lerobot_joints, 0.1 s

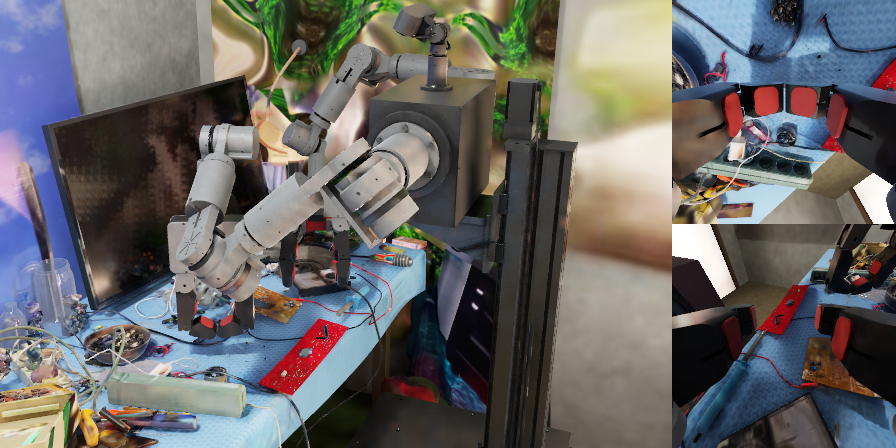R joints 1 81 111 65 -143 -64 37, 267 18 105, -33 82 -47, 93 37 0, 106. L joints -138 -80 149 -108 -52 118 -11, 390 268 34, 0 1 -100, -93 -38 0, 0. Camera -420 1593 866, 35 -87 -34, -93 -37 0
{"right_j1.pos": 1.4, "right_j2.pos": 81.2, "right_j3.pos": 110.9, "right_j4.pos": 65.3, "right_j5.pos": -142.6, "right_j6.pos": -63.8, "right_j7.pos": 36.9, "right_grip.pos": 100, "left_j1.pos": -137.7, "left_j2.pos": -79.5, "left_j3.pos": 148.5, "left_j4.pos": -107.8, "left_j5.pos": -51.6, "left_j6.pos": 118.3, "left_j7.pos": -10.8, "left_grip.pos": 0}

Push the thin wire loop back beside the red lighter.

{"right_j1.pos": 1.4, "right_j2.pos": 81.2, "right_j3.pos": 110.9, "right_j4.pos": 65.3, "right_j5.pos": -142.6, "right_j6.pos": -63.8, "right_j7.pos": 36.9, "right_grip.pos": 100, "left_j1.pos": -137.6, "left_j2.pos": -80.4, "left_j3.pos": 149.2, "left_j4.pos": -106.4, "left_j5.pos": -50.8, "left_j6.pos": 117.4, "left_j7.pos": -10.4, "left_grip.pos": 0}
